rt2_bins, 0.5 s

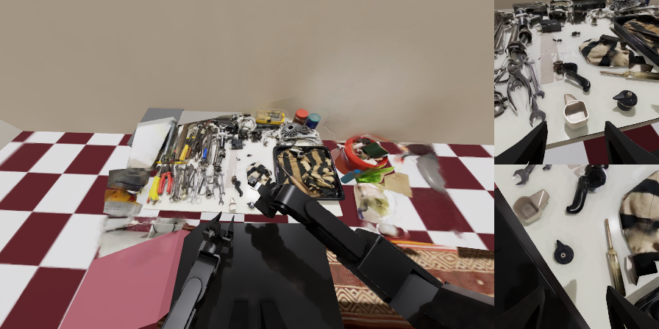R 365 -28 106, 23 34 -91, 82 -57 0, 53. L 309 106 75, 91 -25 -33, -26 -96 1, 49. Base. Camera 217 23 636, 50 1 -87, 1 -100 -1

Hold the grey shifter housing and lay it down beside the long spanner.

0 127 117 129 126 130 127 115 124 129 133 128 129 128 127 128 128 128
